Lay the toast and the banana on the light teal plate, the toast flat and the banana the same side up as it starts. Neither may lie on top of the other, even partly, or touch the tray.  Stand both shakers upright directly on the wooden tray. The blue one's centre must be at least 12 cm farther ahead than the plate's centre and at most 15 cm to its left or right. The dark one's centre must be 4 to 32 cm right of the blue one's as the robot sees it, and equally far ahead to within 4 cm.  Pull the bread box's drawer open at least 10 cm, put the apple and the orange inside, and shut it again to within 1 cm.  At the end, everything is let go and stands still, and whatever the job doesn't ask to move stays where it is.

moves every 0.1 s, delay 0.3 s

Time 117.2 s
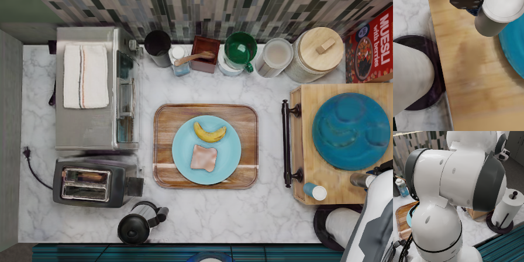C587 R617707224500600500485500401042e527609148

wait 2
R493502504
R485505509
R476508515
R473509517
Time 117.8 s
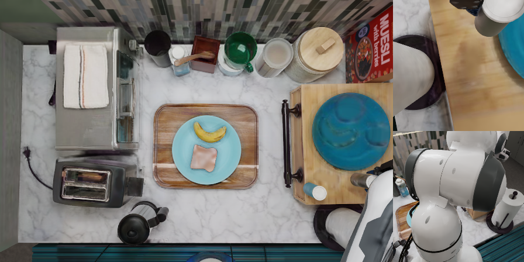C587 R617707224500600500485500401042e527608148

R471510517
R483506510
R484506510
R479507513
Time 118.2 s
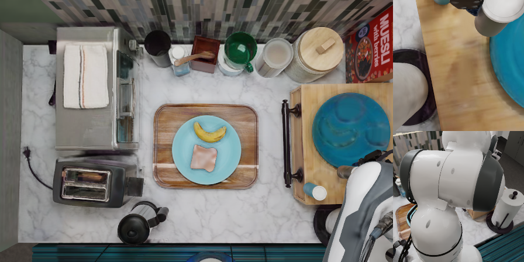C587 R607710230499600499485499401042e525608147

R468510519
R479508513
R483506510
R478507513
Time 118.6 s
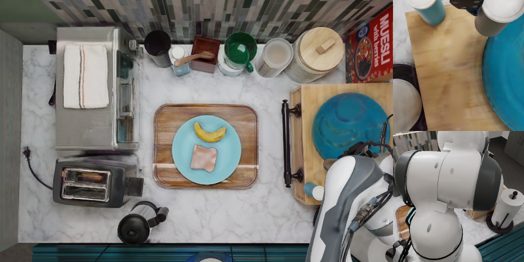C587 R597713235499600499485499401042e524607146

R468510520
R479508514
R484507511
R479508514
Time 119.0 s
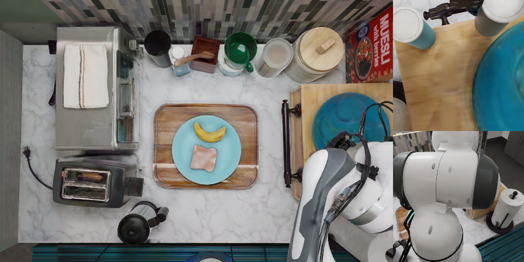C587 R587716241500600499485499401042e522607147

R468511521
R479509515
R484507512
R479507514
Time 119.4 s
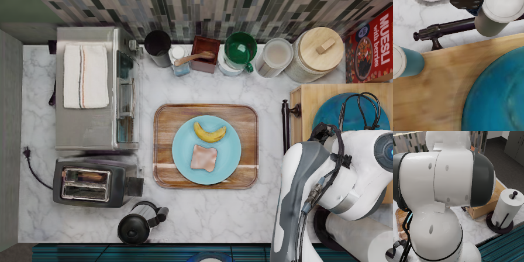C587 R577718247500600499485499401042e520607148

R468511520
R479509514
R483508512
R479507514
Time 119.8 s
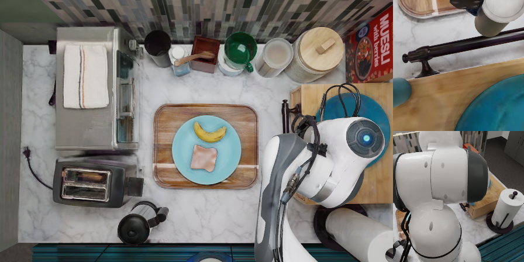C587 R568721253500600499485499401042e519608151

R468510521
R479509515
R483508513
R479508515
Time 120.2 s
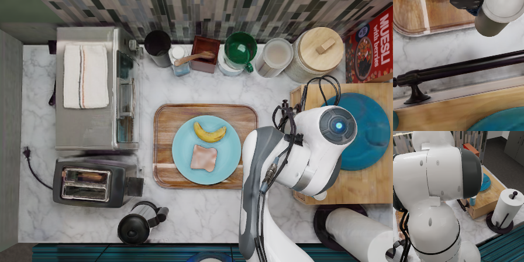C587 R558724259500600499485499401042e517609154

R469511521
R480510515
R484510512
R480512514
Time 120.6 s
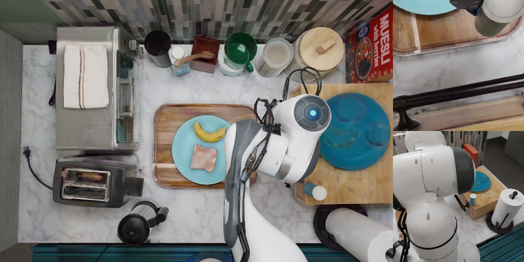C587 R548728265500600499485499401042e515610158

R470518519
R481514514
R488516511
R486520511
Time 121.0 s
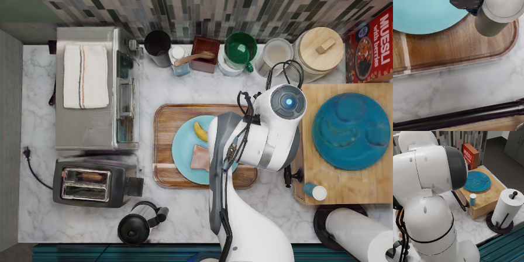C587 R538732270500600499485499401042e513612163

R479528514
R485521511
R496516505
R500515501
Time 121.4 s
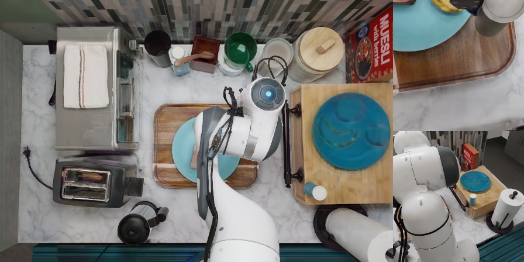C587 R531740275500600499485499401042e511615168

R499520502
R498517503
R499511502
R499509501
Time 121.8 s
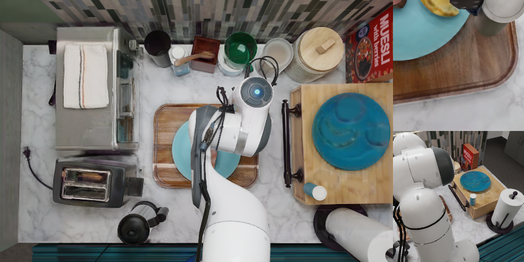C587 R529747277500600499485499401042e510618173

R499510501
R499510501
R499509501
R499508501
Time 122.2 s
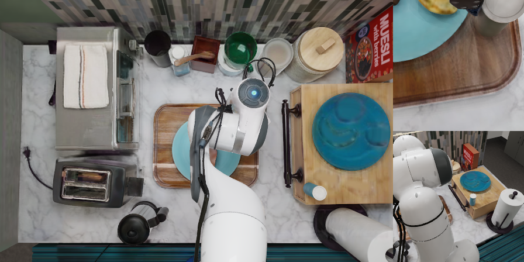C587 R528752277500600499485499401042e509619175

R499506502
R500504501
R500502501
hold
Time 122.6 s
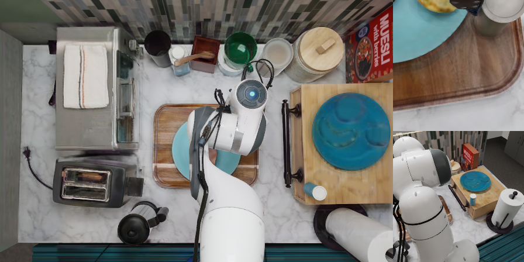C587 R528755277500600499485499401042e509620177

hold
hold
hold
hold
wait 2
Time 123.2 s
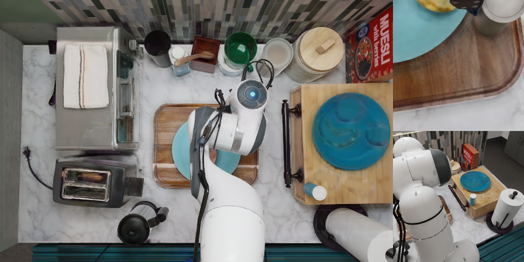C587 R528755277500600499485500401042e509621177

hold
R500499500500500500520
R500499500500500500520
R500499500500500500520
R500498500500500500514
R500491499
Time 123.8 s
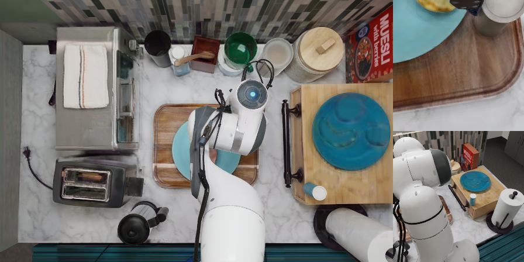C587 R528755277500600500485500401045e509621177

R500485499
R503467495
R507455492
R517454479
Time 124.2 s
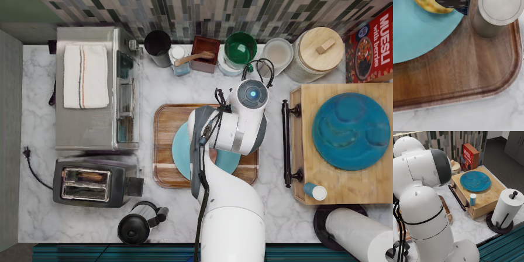C587 R528753278500600500485500401062e509620176

R526463469
R529479468
R524485473
R520488475
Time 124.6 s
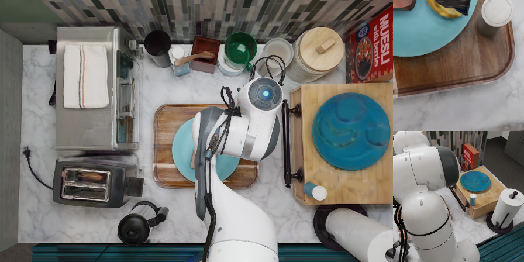C587 R532736273499600500485500401062e511614166

R513493484
R514493482
R517493479
R525489472
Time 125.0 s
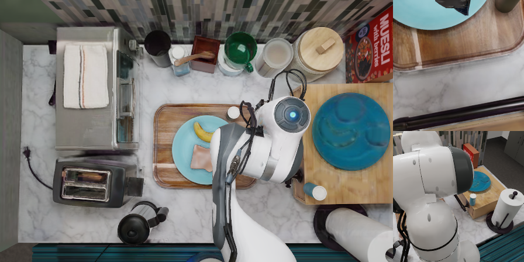C587 R543730262500600500485500401062e514609156

R516491481
R512493483
R516494480
R525489472
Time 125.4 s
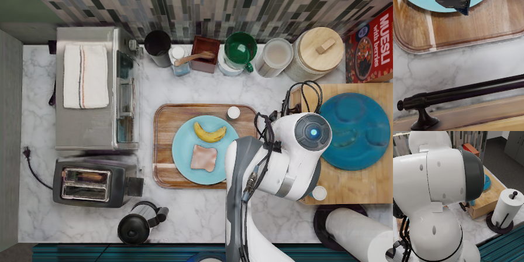C587 R551726254499600500485500401062e516607148

R516491481
R512494483
R516494480
R525489472
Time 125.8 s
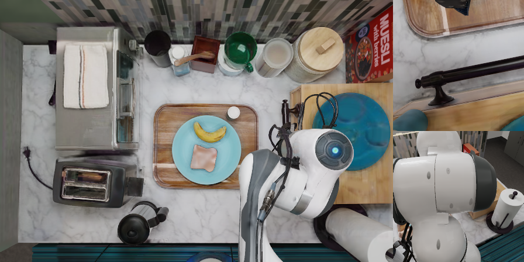C587 R558722246499600500485500401062e518606142

R515491481
R512494484
R516495481
R525489472
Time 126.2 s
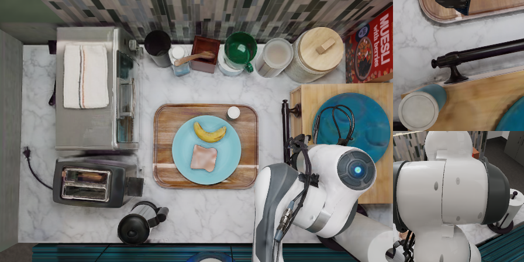C587 R566719238500600500485500401062e519605135

R514491481
R512494483
R516495481
R523491474
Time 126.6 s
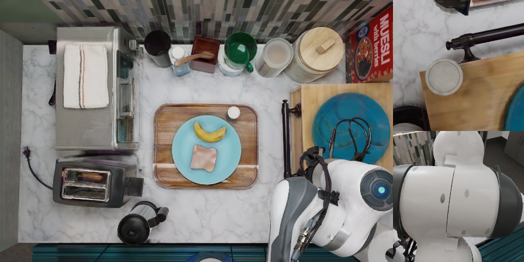C587 R573715230500600500485500401062e519605129

R514491481
R509495487
R509497489
R512496486
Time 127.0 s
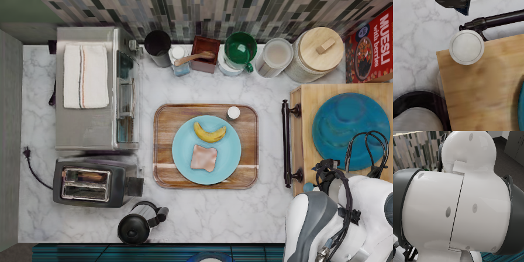C587 R581712222500600500485500401062e519605125

R509495488
R506497491
R505498493
R504498494
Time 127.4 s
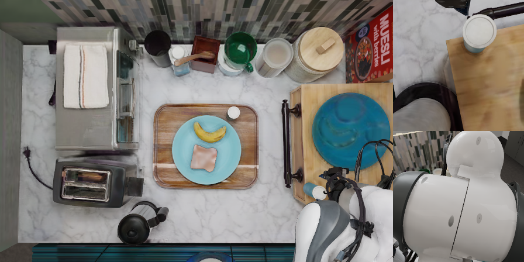C587 R585710218500600500485500401062e519605122

R504497494
R504497493
R505498493
R503499495
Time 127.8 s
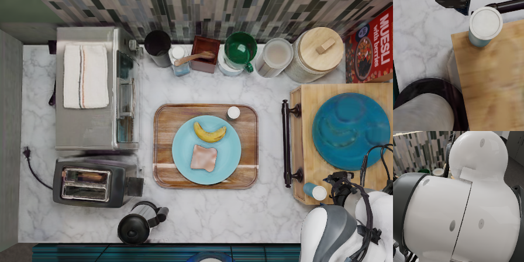C587 R587709216500600500485500401062e519605121

R501500498
hold
hold
hold
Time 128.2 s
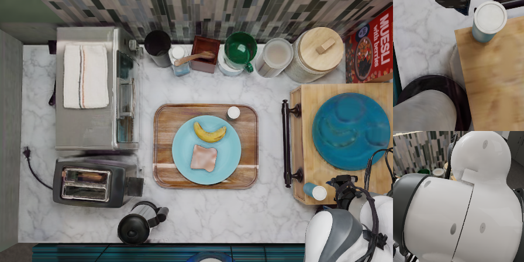C587 R588709214500600500485500401062e519605120

R499504499
R499508499
R499519500500500500505
R500525501500500499505
R500522502
R500516501
R501512500
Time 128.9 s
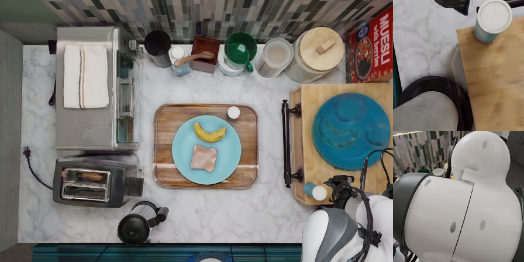C587 R588713213500600499485499401065e519605121

R501514500
R500512502
R500509502
R500508501
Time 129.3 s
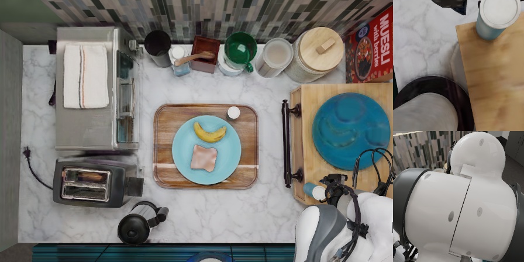C587 R588720213500600499485499401066e520605123

R500509501
R500509501
R500507501
R500504501
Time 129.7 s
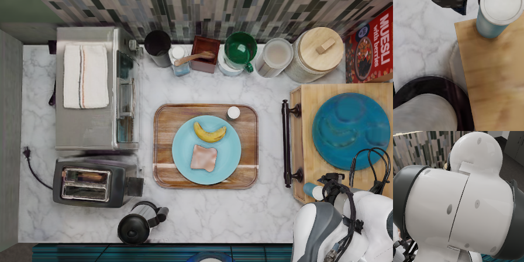C587 R588723213501600499485499401066e520605125

R500502501
hold
hold
hold
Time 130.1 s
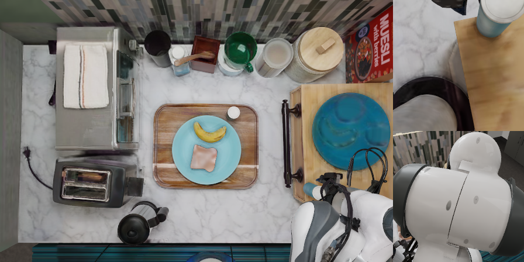C587 R588725213501600499485499401066e521605126

hold
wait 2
R500500500501500500460
R500500500501500500460
R499500500500500501460
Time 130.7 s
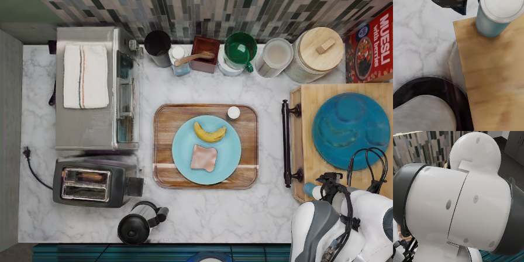C587 R588726213500600499485500401066e521605126

R499499500500500500460
R500499500500500500460
R501499500500500500460
R500499499500500500460
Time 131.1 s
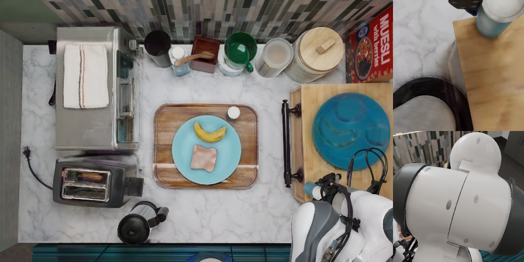C587 R588726214500600500485500401043e521605126

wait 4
R500485500
R500470500
R500475500
R500493499
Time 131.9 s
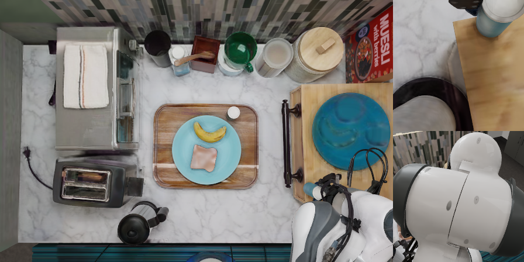C587 R588725213500600500485500401043e521605125

R501507501
R501503502
hold
hold
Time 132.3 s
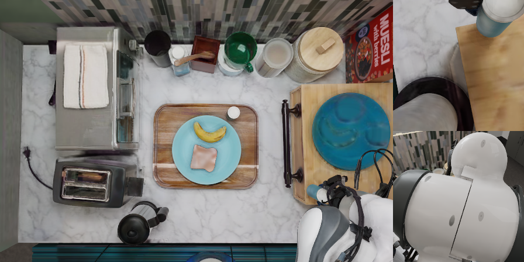C587 R588718213500600500485500401043e520605122

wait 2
R493501504
R486503508
R476505514
R471506517
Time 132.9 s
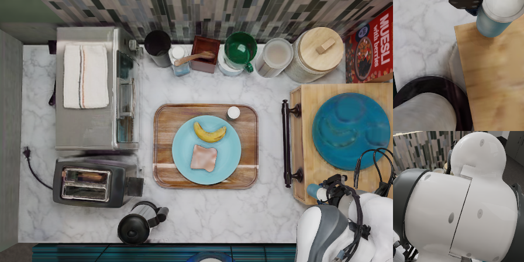C587 R588718214500600500485500401043e520605123

R470506517
R471507516
R472507516
R470507518
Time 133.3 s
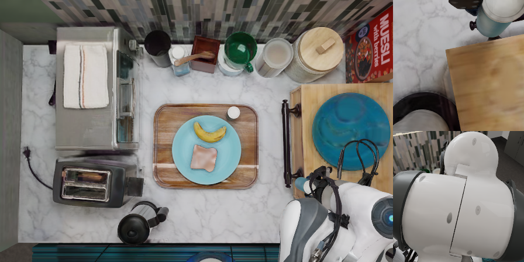C587 R578720219500600500485500401043e519605123

R482504512
R482505512
R478506514
R468508519
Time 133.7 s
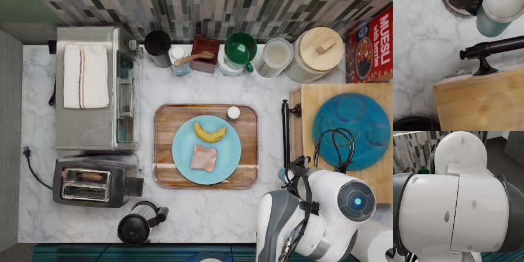C587 R565722226500600500485500401043e518604125

R481506513
R484505511
R478505514
R467507520
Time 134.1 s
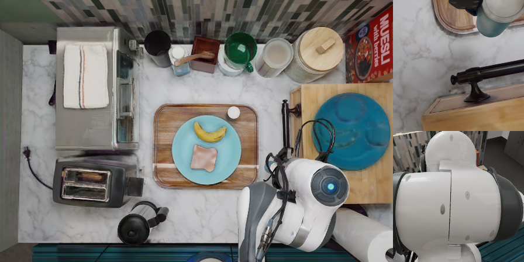C587 R555725231500600500485500401043e517604128

R480506513
R484504512
R479505514
R467507520
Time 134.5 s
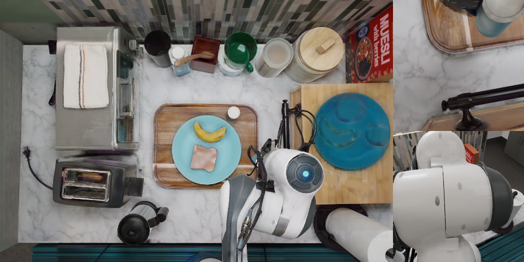C587 R545727237500600500485500401043e516604131

R480506513
R484504512
R479504514
R467508520
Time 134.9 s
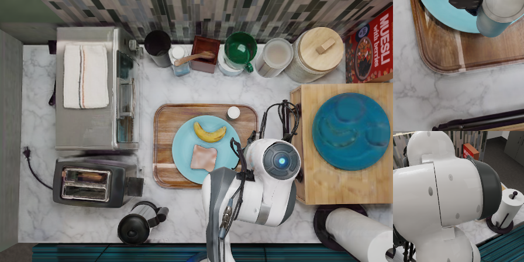C587 R535729243500600500485500401043e515605136

R480507514
R484505512
R479503514
R467507519
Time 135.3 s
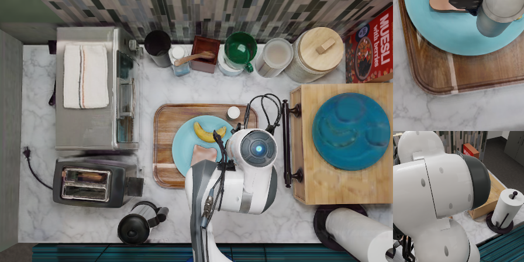C587 R525731248500600500485500401043e513605141

R480507514
R484505513
R478503515
R467507519
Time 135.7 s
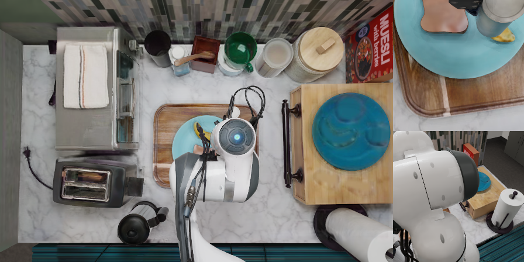C587 R515733254500600500485500401043e511606146

R480507512
R485505512
R478504515
R466507520
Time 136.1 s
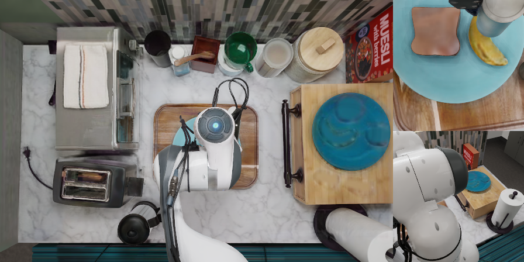C587 R505735259500600500485500401043e508608152

R479507513
R485505512
R479506514
R467510519
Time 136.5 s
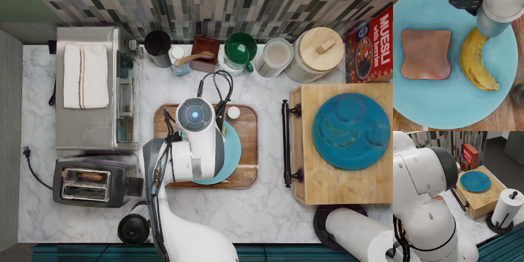C587 R495737265500600500485500401043e506610158

R479509512
R486508512
R482511513
R472516516
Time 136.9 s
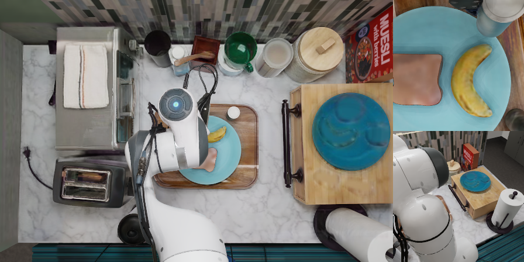C587 R486740270500600500485500401043e503613164

R480513512
R494511507
R499513504
R496518504
